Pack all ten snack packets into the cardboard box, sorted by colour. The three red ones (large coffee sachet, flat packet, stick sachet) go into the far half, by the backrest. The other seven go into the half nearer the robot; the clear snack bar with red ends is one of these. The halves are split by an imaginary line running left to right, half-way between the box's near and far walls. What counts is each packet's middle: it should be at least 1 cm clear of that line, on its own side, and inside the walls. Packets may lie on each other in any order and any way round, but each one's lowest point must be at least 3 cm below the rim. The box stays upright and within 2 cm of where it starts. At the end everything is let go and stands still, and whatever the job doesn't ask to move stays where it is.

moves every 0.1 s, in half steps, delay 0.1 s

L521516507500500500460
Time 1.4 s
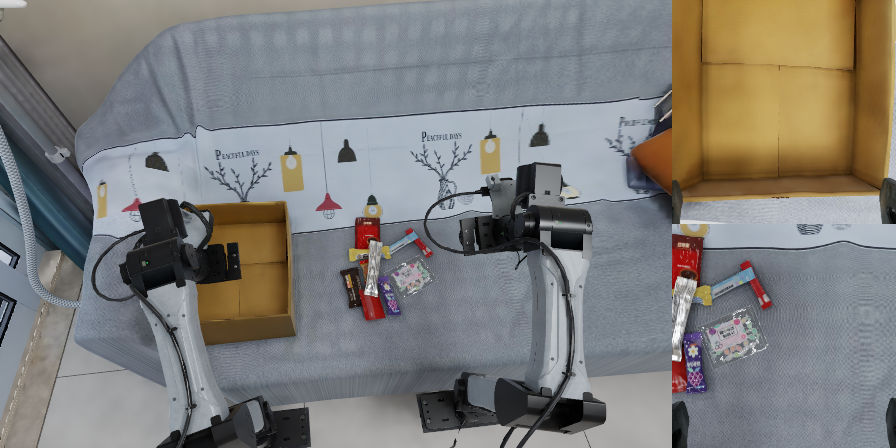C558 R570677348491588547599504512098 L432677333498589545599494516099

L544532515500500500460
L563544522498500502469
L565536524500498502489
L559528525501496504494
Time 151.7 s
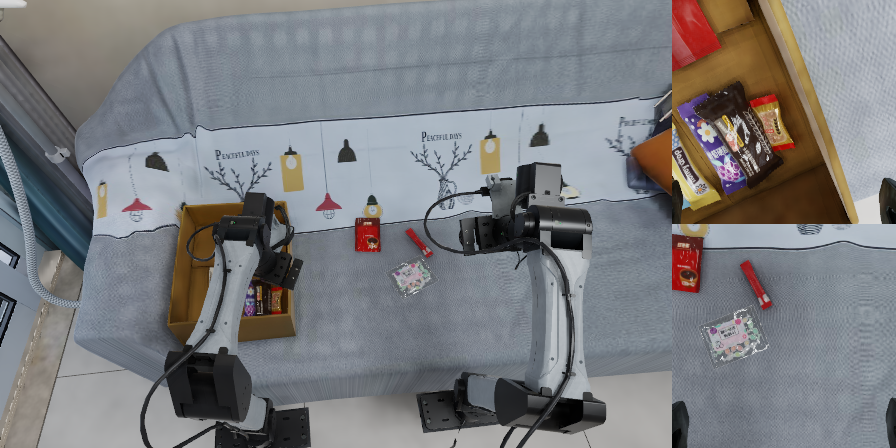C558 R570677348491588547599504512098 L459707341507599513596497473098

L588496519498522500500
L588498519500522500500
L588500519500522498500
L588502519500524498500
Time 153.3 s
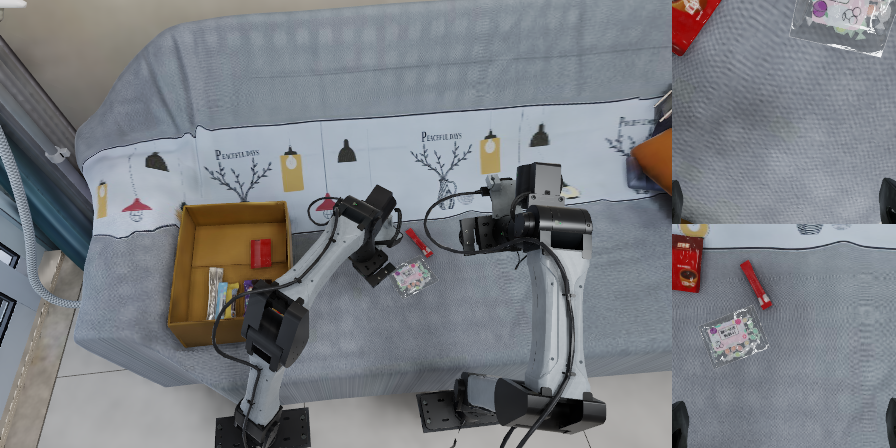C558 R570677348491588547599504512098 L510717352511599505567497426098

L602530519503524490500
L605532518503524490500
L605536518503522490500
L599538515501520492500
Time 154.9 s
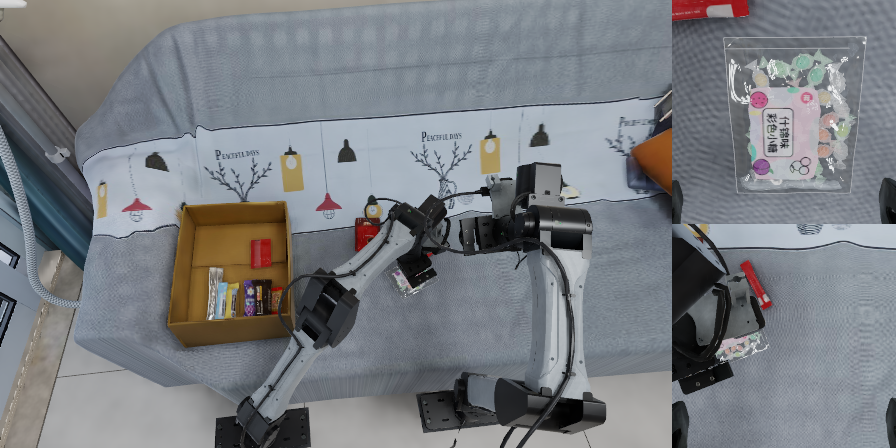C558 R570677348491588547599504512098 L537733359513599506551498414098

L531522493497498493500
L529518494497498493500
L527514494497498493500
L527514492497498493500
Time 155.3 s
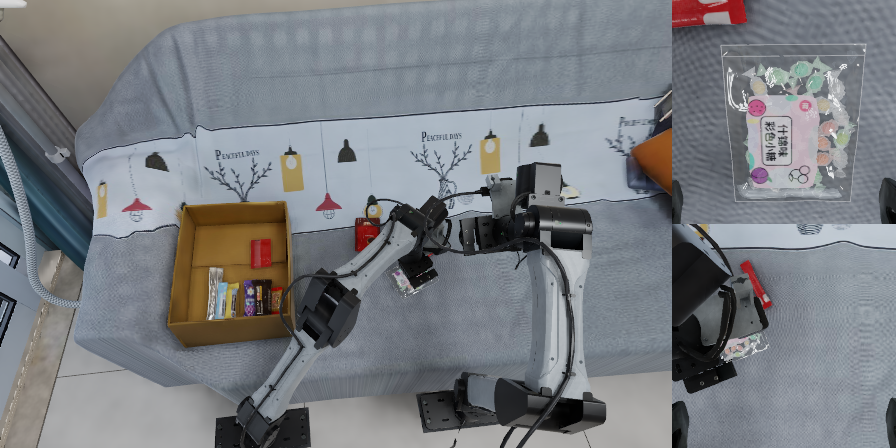C558 R570677348491588547599504512098 L538734359514599506551498414098

L527514492497498495500
L527514492497498495500
L527514492497500493500
L527512494497500493500
L527510494499500494500
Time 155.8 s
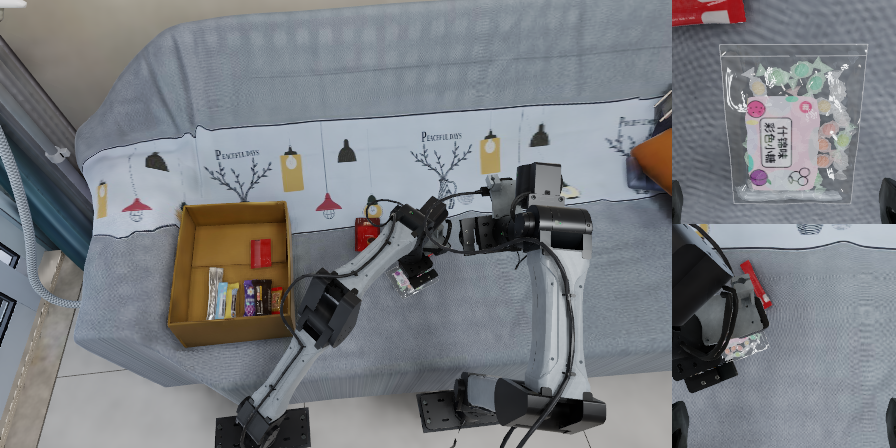C558 R570677348491588547599504512098 L538735359513599506551498414098

L526508492497500493500
L526510492497500493500
L526510492497500493500
L526510492497500493500
L526510492497500493500
L526510492497500493500
L526510492497500493500
L519508495
L512502498
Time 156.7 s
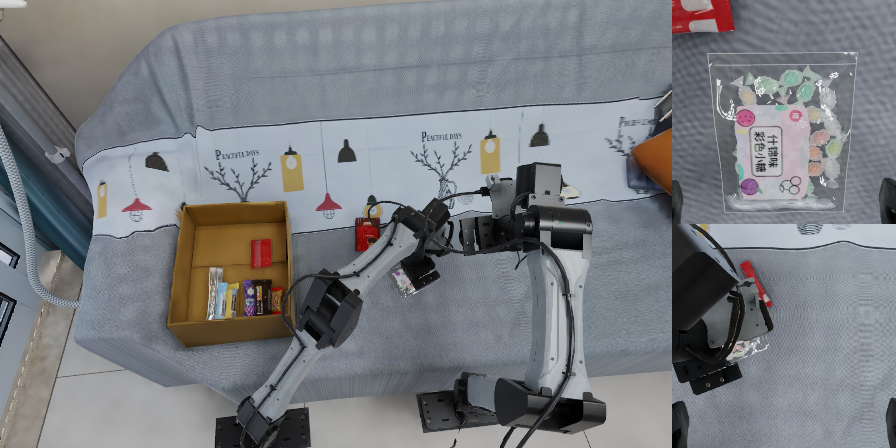C558 R570677348491588547599504512098 L540736358515599505551497414098

L508498503
L506498503
L506498503
L506498503
L506498503
L506498503
L506498503
L504504503
L502508502
L502512502500498500500
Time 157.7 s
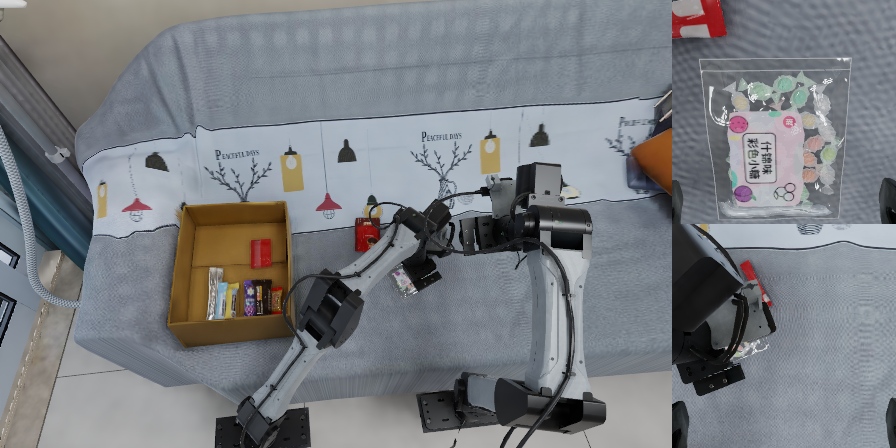C558 R570677348491588547599504512098 L541736358516599505551496414098

L496516501
L494518501497500504500
L492520501
L490526500497500506500
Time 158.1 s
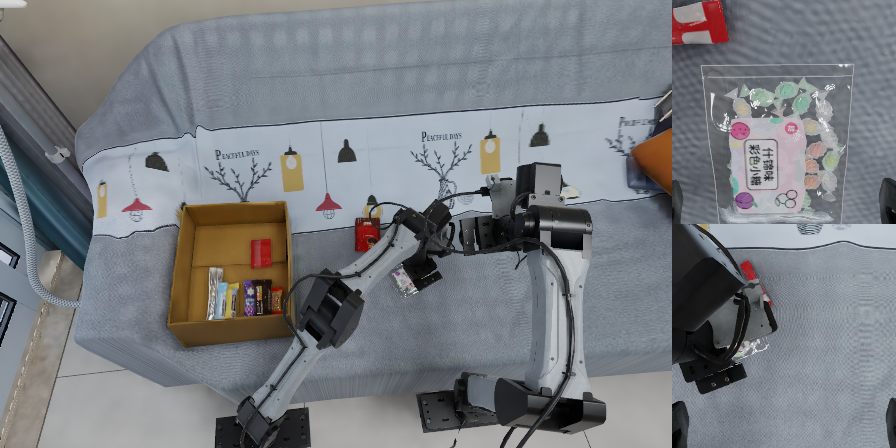C558 R570677348491588547599504512098 L541737358516599505551496414098

L488526500497500506500
L488524502
L486528502497500506500
L486530502
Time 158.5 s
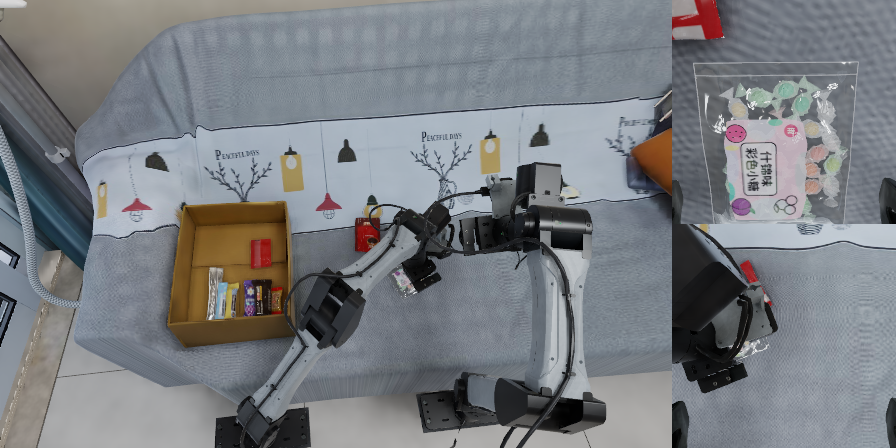C558 R570677348491588547599504512098 L541739358515599504551496414098

L486530502
L488530502
L491526505
L491524505
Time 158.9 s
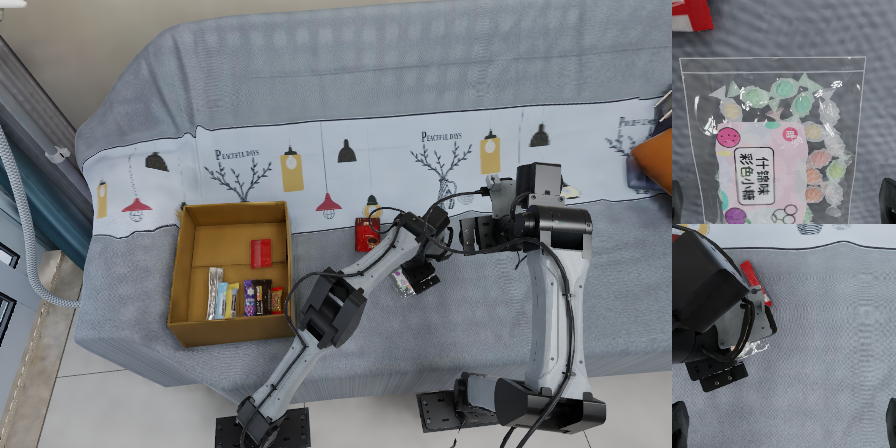C558 R570677348491588547599504512098 L540742358515599503551495414098

L490528502
L490530502
L490528502
L491526505
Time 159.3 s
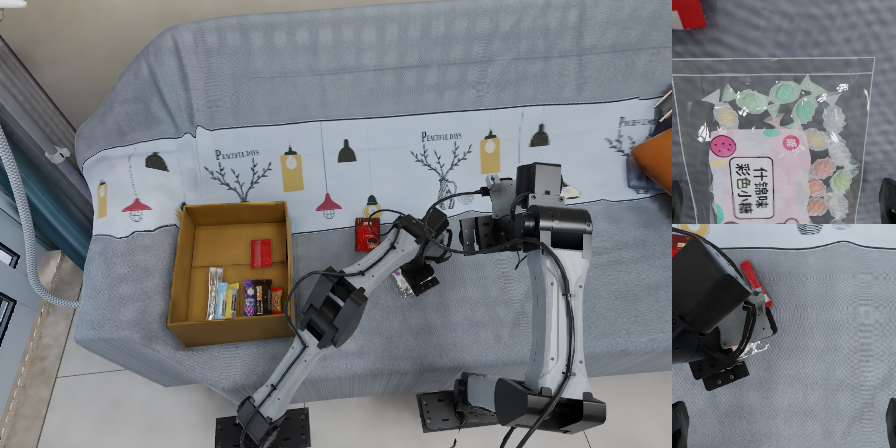C558 R570677348491588547599504512098 L540744357514599503551495414098

L491528505
L490528502
L490530502
L490530502
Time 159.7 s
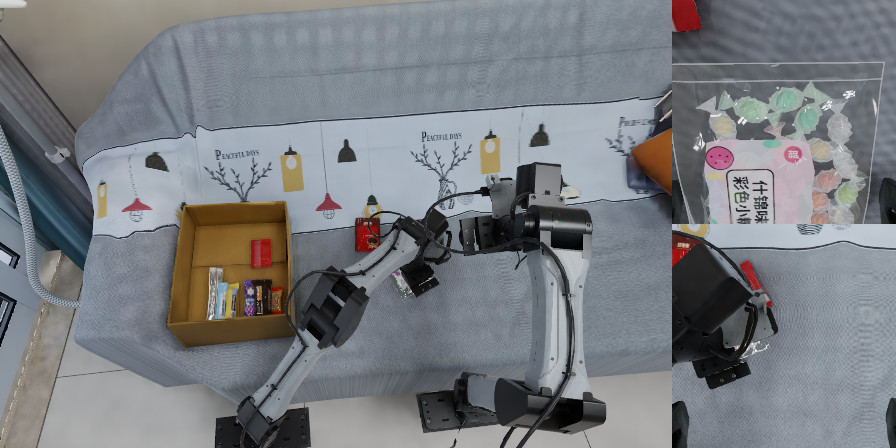C558 R570677348491588547599504512098 L541746358515599504551496414098

L490528502
L500500500500500500500
hold
L498498500
L498496502
L496494499
L496494499
L496492499
L496490499
L496490499
L496490499500500500495
L496490499500500500495
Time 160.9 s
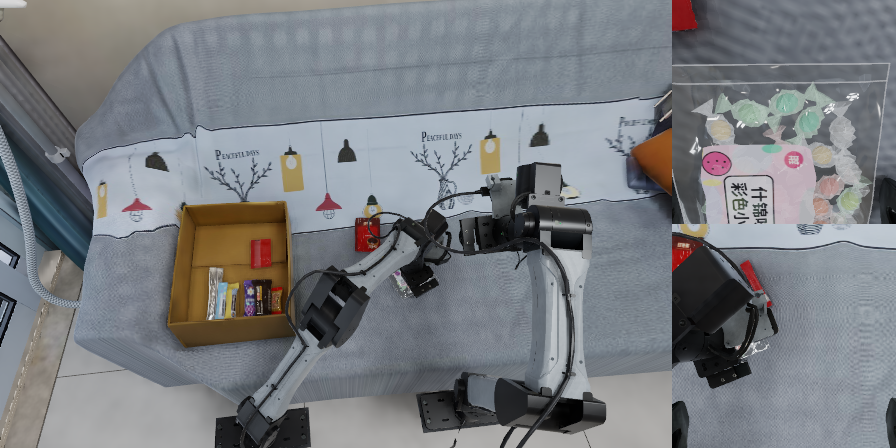C558 R570677348491588547599504512098 L541747358515599504551496414097

L496490499500500500494
L498490500500500500494
L498490500500500500494
L498490500500500500494
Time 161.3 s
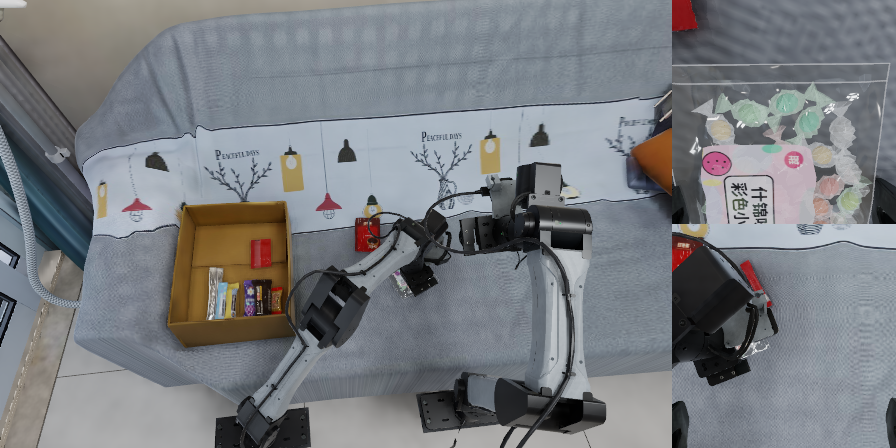C558 R570677348491588547599504512098 L541747358515599504551496414089

L498490500500500500494
L498490500500500500494
L498490502500500500494
L498490502500500500494
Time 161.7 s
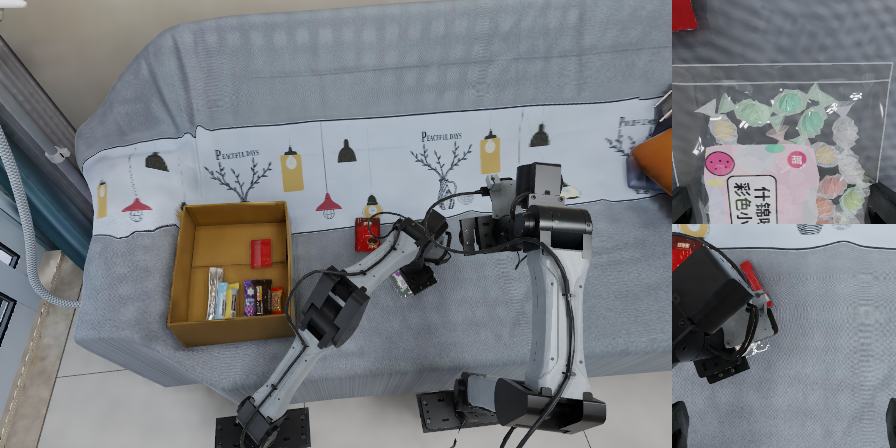C558 R570677348491588547599504512098 L541747358515599504551496414082

L498490500500500500494
L496492499500500500495
L494494497500500500495
L494494497500500500507
L496496499
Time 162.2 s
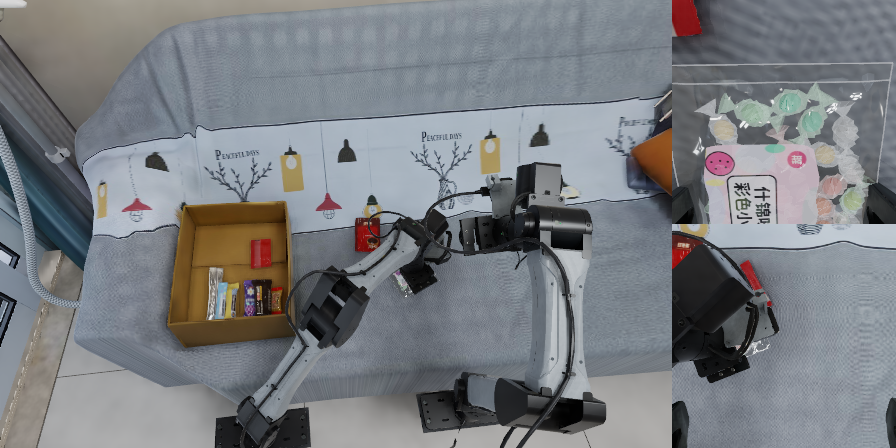C558 R570677348491588547599504512098 L541746358515599504551496414081

L496500499
L496502499
L500500500
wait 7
L494470499
L490438499
L467400493498492502500
L445372490498484502500
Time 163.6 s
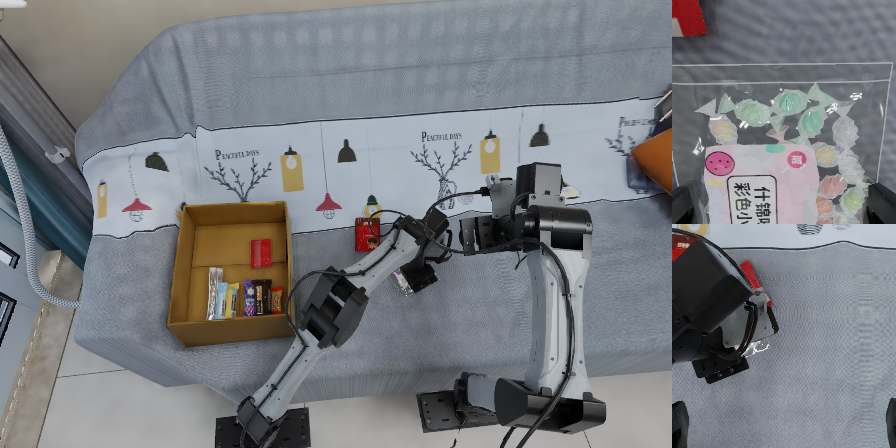C558 R570677348491588547599504512098 L541743358515599504551496414081

L420370480495478505500
L406362482497472504500
L403372485500472502500
L402394481499472504500
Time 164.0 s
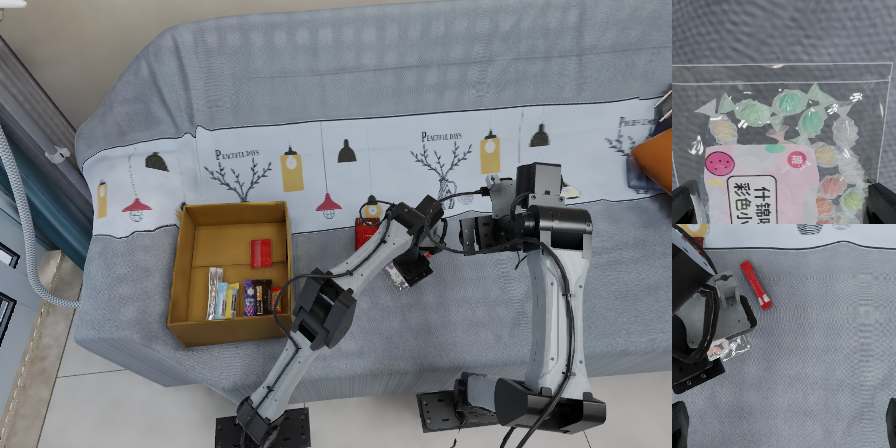C558 R570677348491588547599504512098 L533729356514599503558495419081

L401422475497474508500
L401438473495474509500
L399444475497472508500
L396440476499472508500
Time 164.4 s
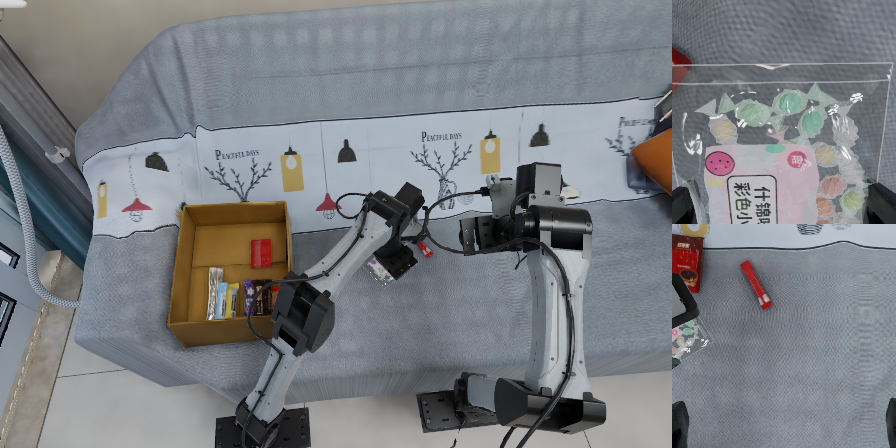C558 R570677348491588547599504512098 L522719354513599503567494426081

L396438476501470506500
L398440479503470507500
L394448476503470509500
L392454476502470510500
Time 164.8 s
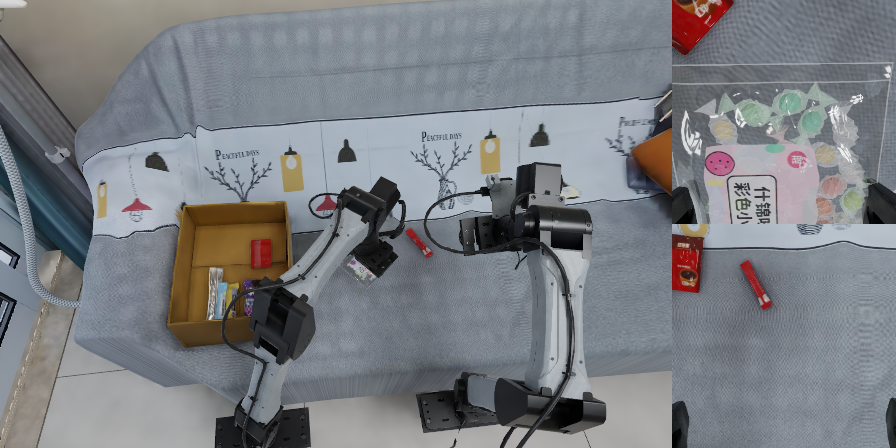C558 R570677348491588547599504512098 L509712352512599503577493436081

L390458475502470510500
L391460473502470510500
L391462471504470511500
L391464471504470513500
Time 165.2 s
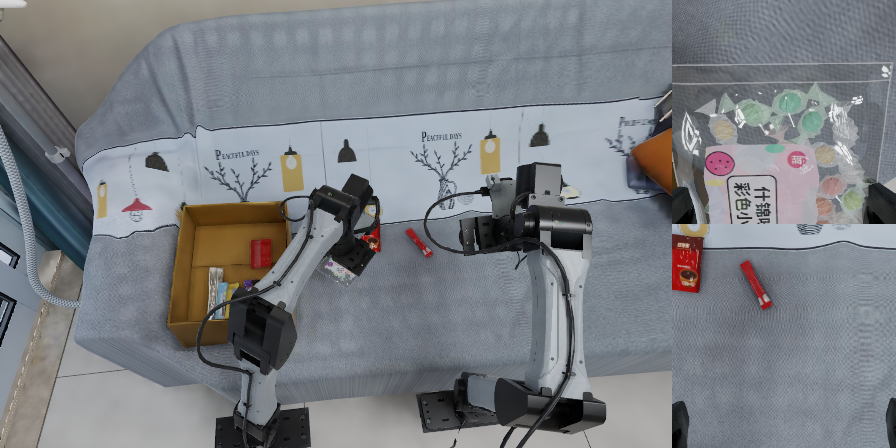C558 R570677348491588547599504512098 L496708350509599505585494448081

L391468471504470513500
L389470471502470514500
L387476469500470514500
L390478467500470516500
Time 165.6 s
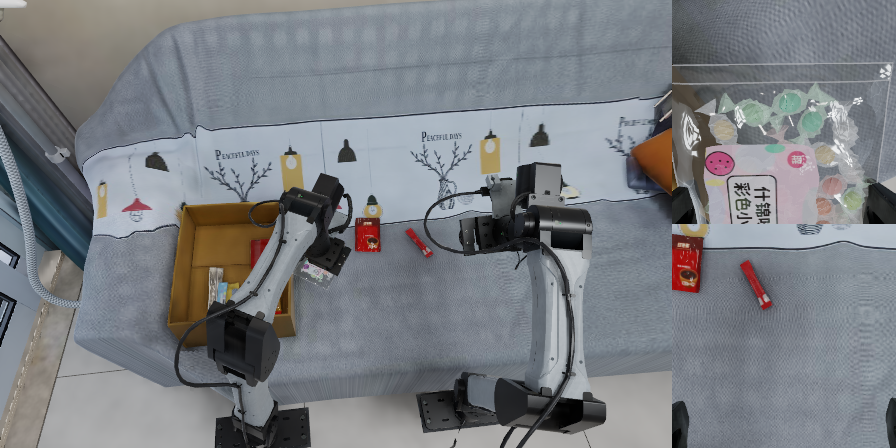C558 R570677348491588547599504512098 L482705348506600507592497461081

L390480463500470516500
L390482463500470516500
L391484461500472516500
L391486461500472516500
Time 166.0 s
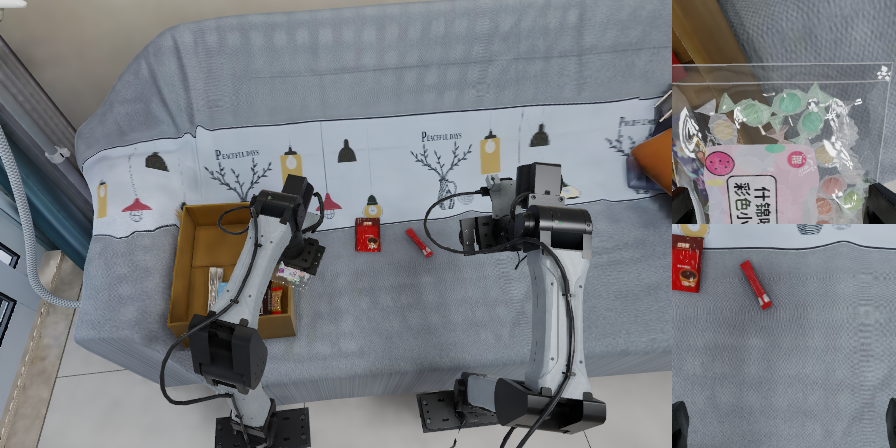C558 R570677348491588547599504512098 L468704346502600507597500476081

L393490462500474516500
L394492462500476516500
L396496462498478516500
L398498464498480516500
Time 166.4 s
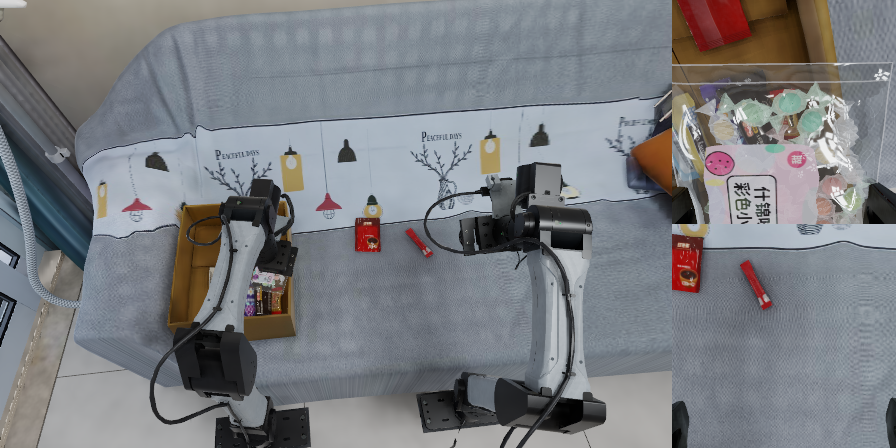C558 R570677348491588547599504512098 L453704343497600506600503491081

L400502467498482516500
L400506467498482516500
L403512469500484516500
L407518474502486514500
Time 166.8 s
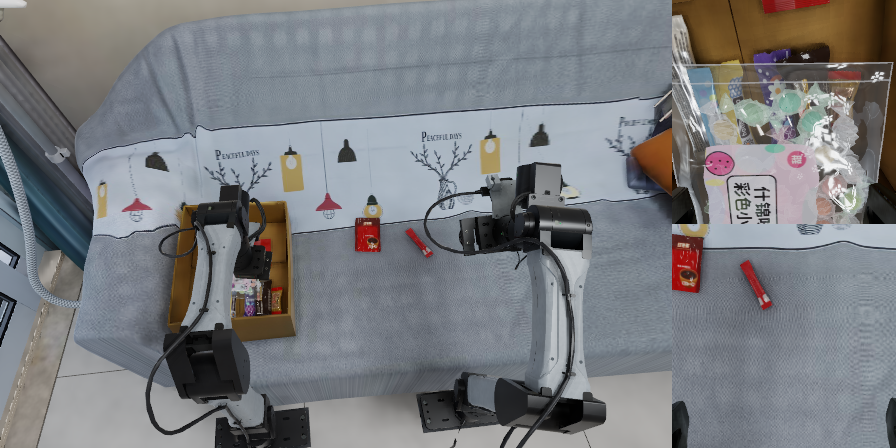C558 R570677348491588547599504512098 L439707340494600501600506504081

L414530479502488514500
L421540484504490515500
L437550488504492515500
L451552493504496513500
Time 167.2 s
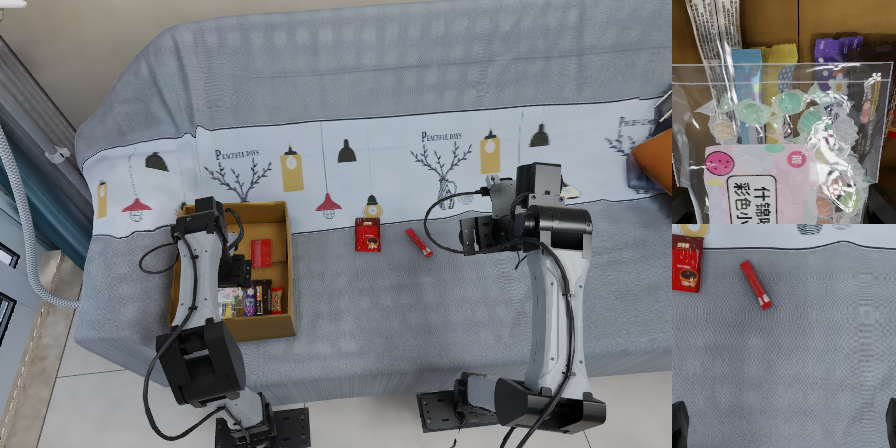C558 R570677348491588547599504512098 L429714336492600497599509513081

L462540498506498513500
L467534501506500511500
L472530500504502511500
L474528498502502510500
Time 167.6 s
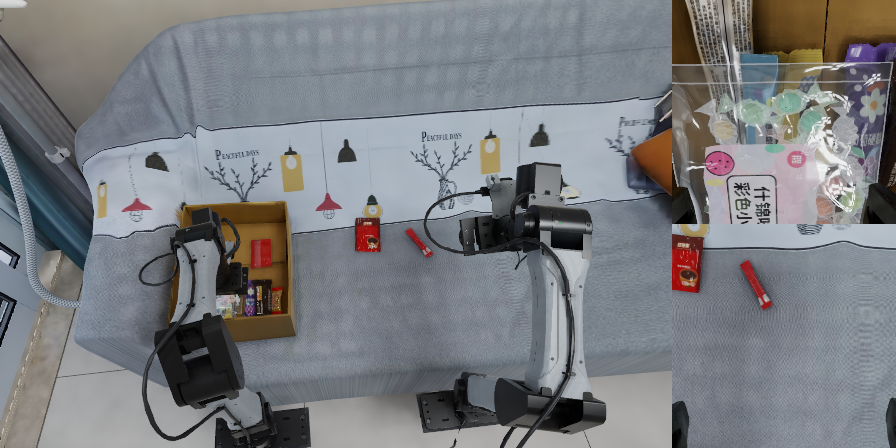C558 R570677348491588547599504512098 L425722336491600498598509516081

L476526496502502510500
L477518494500502510500
L477518492499500510500
L477516492499500510500
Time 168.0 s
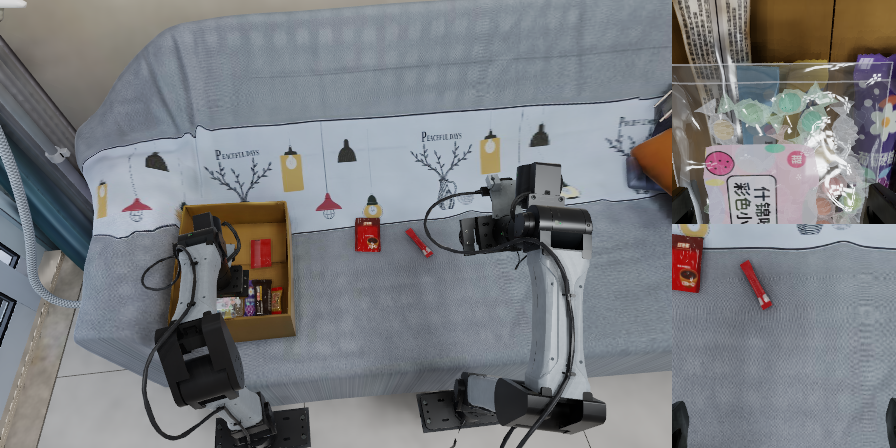C558 R570677348491588547599504512098 L425725337490600500598510515081

L479522491497500508500
L479524489497500508500
L479526489495500507500
L481522489495502507500
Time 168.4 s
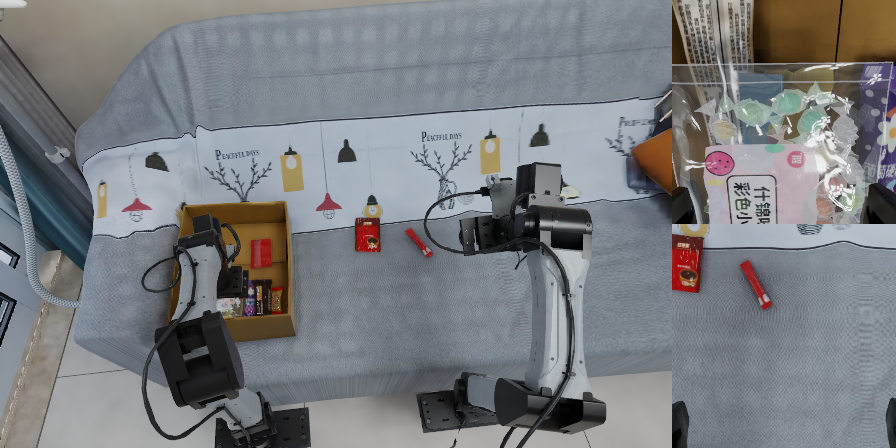C558 R570677348491588547599504512098 L424727337490599501598510516081

L481516489495502507500
L482512487495502507500
L482510487495500507500
L482510485495500507500
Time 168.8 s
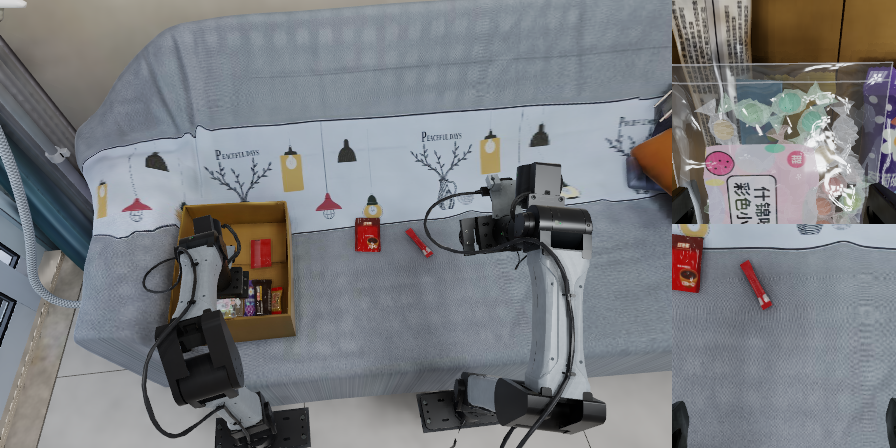C558 R570677348491588547599504513098 L424728337490599501598510515081

L484510485495500507500
L484510485495500507500
L484508485495500507500
L484508485495500507500
L484508485495500507500
L484508485495500507500
L484508485495500507500
L486506488495500507500
L489502494
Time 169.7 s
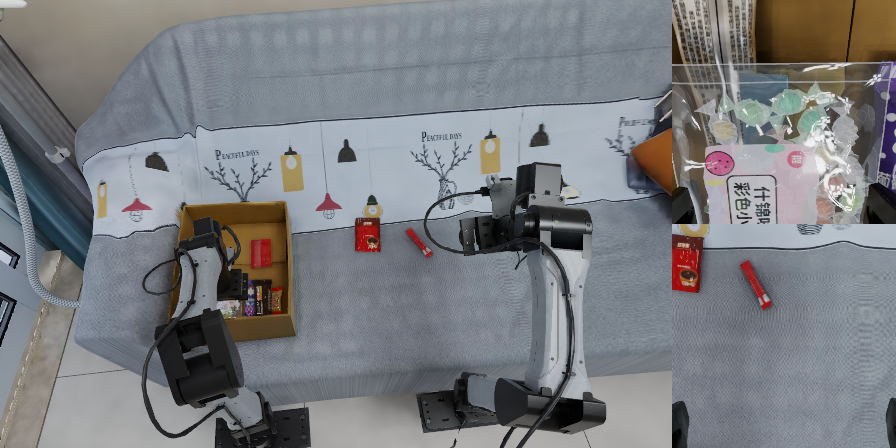C558 R570677348491588547599504513098 L423729336488599499598512516081

L492500497
L496500497
L496500497
hold
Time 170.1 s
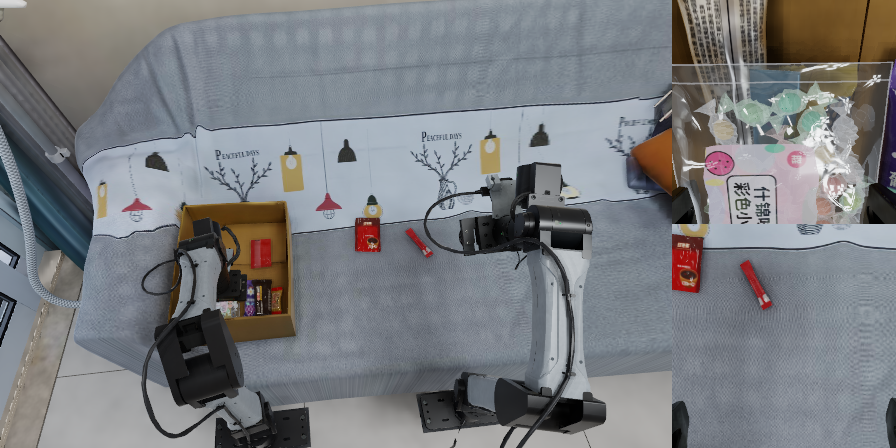C558 R570677348491588547599504513098 L422729336487599499598513515081

L498498498500502500518
L498494498500502500518
L504466501500500500511
L510438503
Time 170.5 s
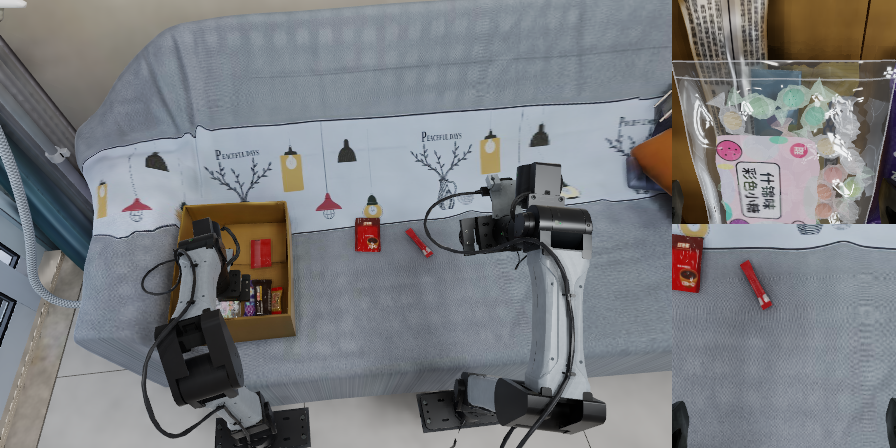C558 R570677348491588547599504513098 L422729336487599499598514515098

L530400513502502498500
L550374520505502497500
L568386518503502494500
L579408510501500492500
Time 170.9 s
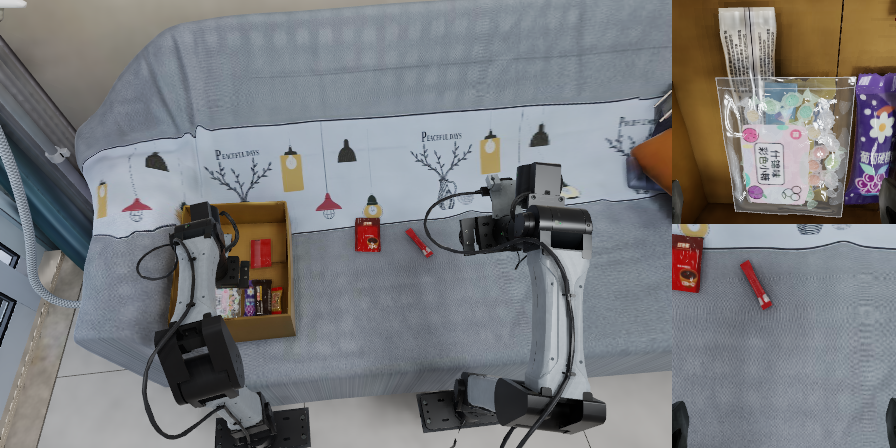C558 R570677348491588547599504513098 L424716341485599504598514514098

L582438506498498490500
L585454511496498489500
L586466521498498488500
L587474525500498488500
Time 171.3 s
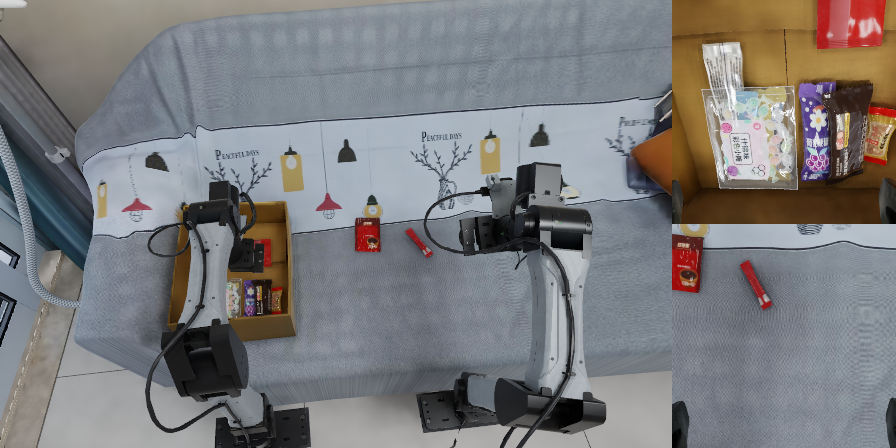C558 R570677348491588547599504513098 L435706346486599508599513511098

L589480526502496488500
L591482530504496488500
L592486534504496486500
L592490536504498486500
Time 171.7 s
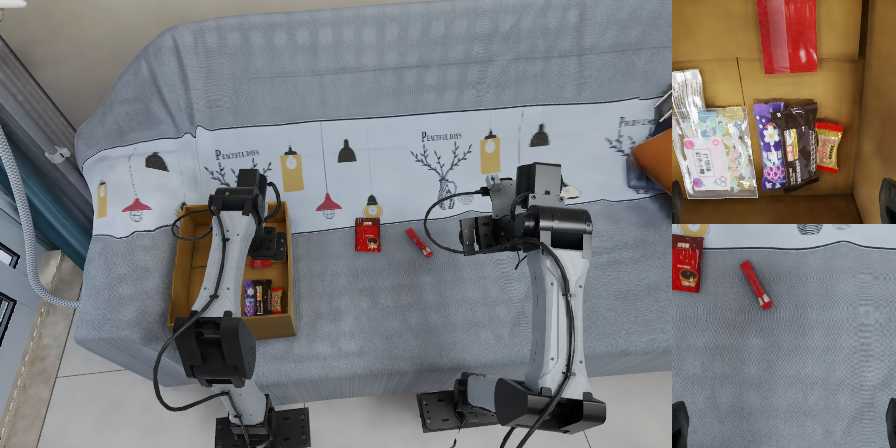C558 R570677348491588547599504513098 L447703352488599511599511509098

L592496536504498486500
L592500534504498486500
L592502536506498487500
L591504540508498487500
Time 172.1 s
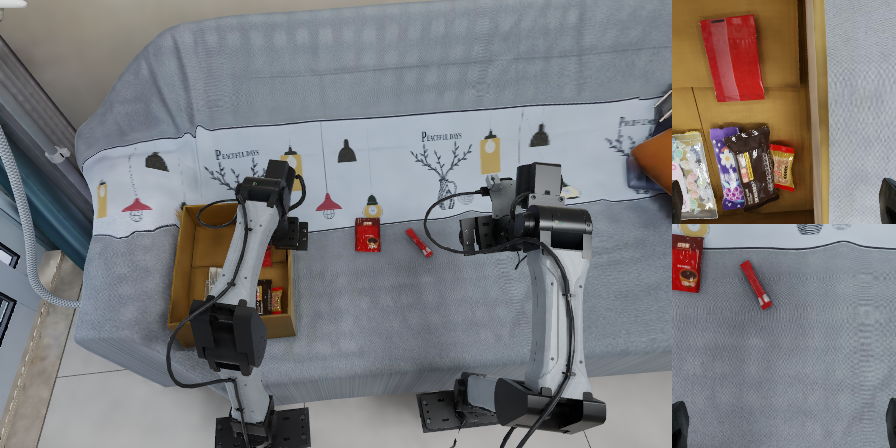C558 R570677348491588547599504513098 L459704359491599514599508507098

L590508544510498487500
L592510548512498488500
L593514552512498486500
L593514554514500486500
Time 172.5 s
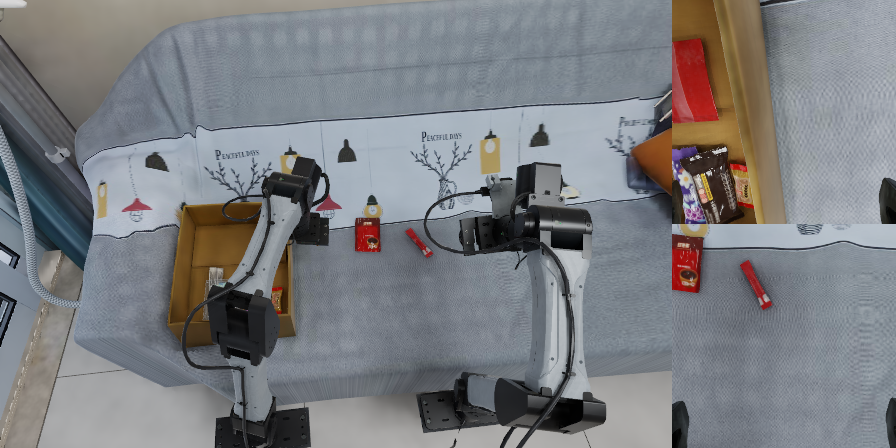C558 R570677348491588547599504513098 L471707364493598516600507506098

L593518554514500486500
L593520554514500486500
L593522554514500486500
L593524554514500486500
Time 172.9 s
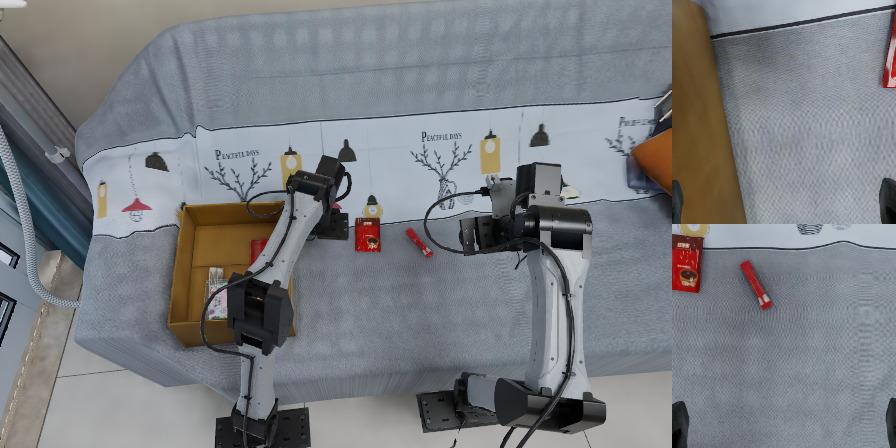C558 R570677348491588547599504513098 L482712371495598520600504504098

L591526552514500486500
L593528552514500486500
L591530552514500488500
L591532552514500488500
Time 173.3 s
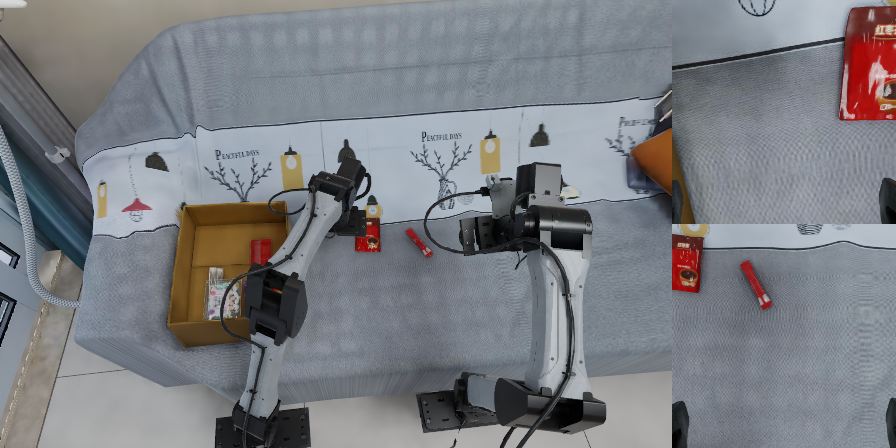C558 R570677348491588547599504513098 L493718377498597524600502502098

L588536550512500490500
L580538546512498490500
L561524536509498491500
L552522530509498493500
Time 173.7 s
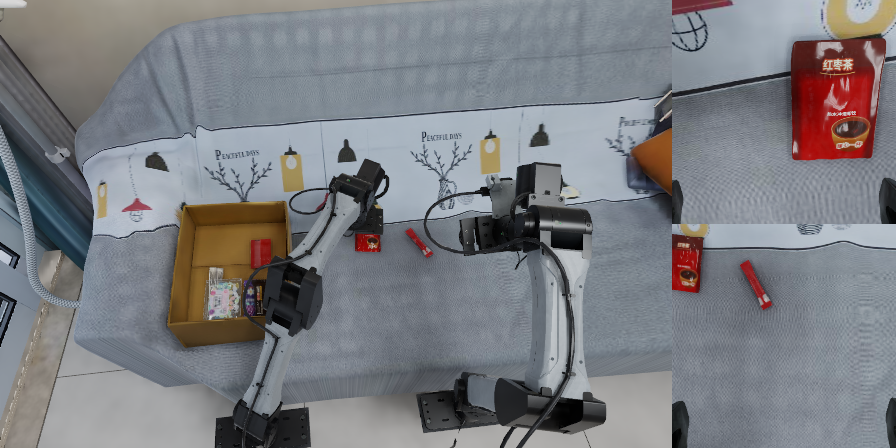C558 R570677348491588547599504513098 L504726383501596527600499501098

L546518529509496493500
L546518527509496493500
L543520523507498495500
L538520518505498495500
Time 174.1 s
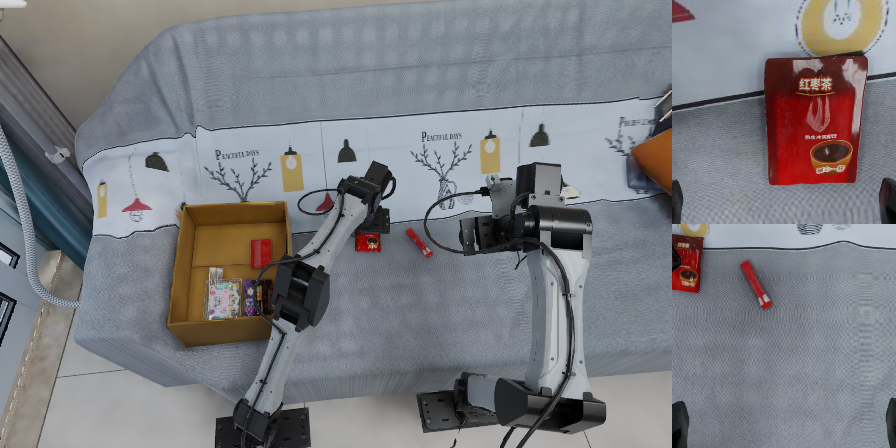C558 R570677348491588547599504513098 L508730386502596528600498501098

L532514517507498497500
L528512514507498497500
L528512514507498495500
L528512514507498495500
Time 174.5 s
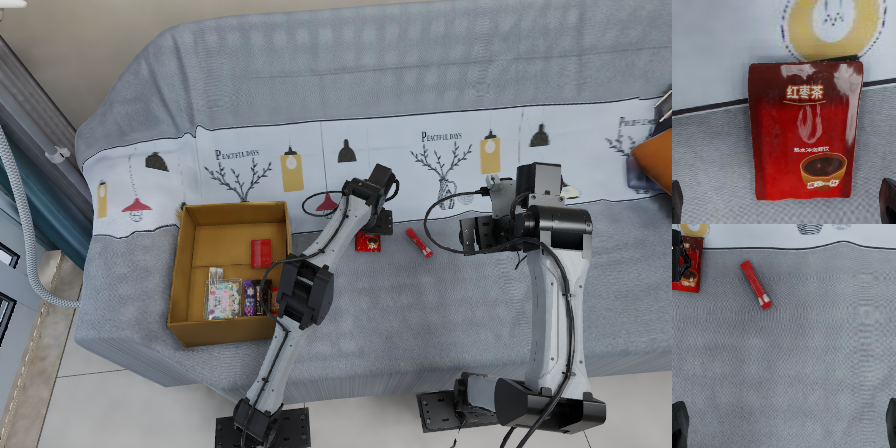C558 R570677348491588547599504513098 L510733387502596527600498501098

L528514514507498497500
L525514510
L523512508
L523502510507498497500
